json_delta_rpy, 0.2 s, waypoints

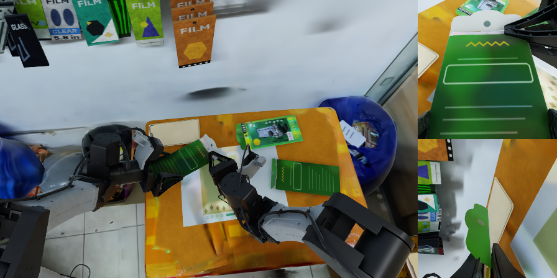R 342 -11 81, 85 39 -35, -28 -23 -93, 10. L 319 104 75, 29 -84 -45, -81 -46 35, 91. Camera 47 5 843, 41 0 -91, -1 -100 0

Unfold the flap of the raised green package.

{"right": {"position": {"x": 5.3, "y": -16.5, "z": 1.0}, "rotation": {"roll": -0.8, "pitch": -0.7, "yaw": -1.3}, "grip": 0.09}, "left": {"position": {"x": -0.3, "y": -0.1, "z": -0.1}, "grip": 0.90}}
